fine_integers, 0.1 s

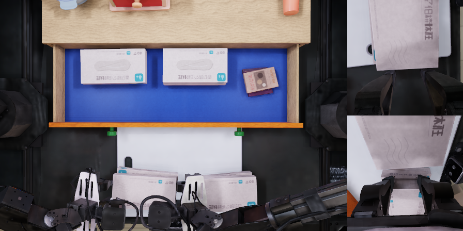R -210 -12 66, 2 35 -94, -100 4 -1, 34. L -205 177 69, -1 -34 -94, -100 7 -1, 34. Camera 1 -3 755, -1 1 -100, 0 -100 -1
-20995,-1187,6563,-19788,20640,3427,3446,-20540,17654,6850,19600,-20999,3617,3443

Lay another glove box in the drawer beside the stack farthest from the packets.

-19852,36,8518,-19301,20755,3776,3422,-19949,16579,8363,19746,-20551,3841,3402
